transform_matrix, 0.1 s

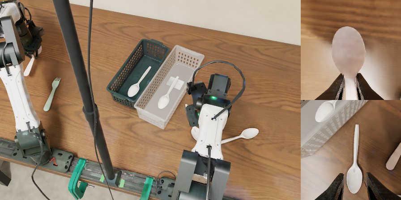R 246 -216 112, 41 23 -88, 53 -85 3, 29. L 379 469 49, 2 -1 -100, 6 -100 1, 17. Camera -278 -197 977, 52 14 -84, 26 -97 0
right matrix: 0.741 0.533 0.409 0.246 0.484 -0.846 0.226 -0.216 0.466 0.031 -0.884 0.112; gripper: 0.029
left matrix: 0.998 0.058 0.023 0.379 0.059 -0.998 -0.005 0.469 0.023 0.007 -1.000 0.049; gripper: 0.017

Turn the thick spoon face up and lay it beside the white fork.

right matrix: 0.773 0.496 0.394 0.247 0.450 -0.868 0.210 -0.223 0.446 0.015 -0.895 0.104; gripper: 0.028
left matrix: 1.000 0.014 0.002 0.378 0.014 -1.000 0.007 0.480 0.002 -0.007 -1.000 0.031; gripper: 0.000
